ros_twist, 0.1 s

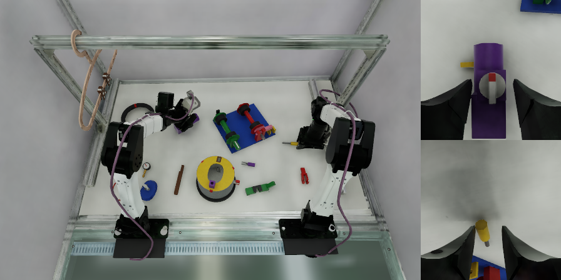R 353 -352 24, -4 -6 -100, -96 30 2, 36. L 477 144 60, 53 -56 -64, -81 -56 -18, 54. Camera -167 16 969, 51 3 -86, -1 -100 -4

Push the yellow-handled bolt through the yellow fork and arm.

right_twist: {linear: {x: -0.002, y: -0.003, z: -0.005}, angular: {x: 0.00, y: 0.00, z: 0.00}}
right_gripper: {position: 0.036}
left_twist: {linear: {x: 0.001, y: 0.003, z: 0.000}, angular: {x: 0.00, y: 0.00, z: 0.00}}
left_gripper: {position: 0.054}
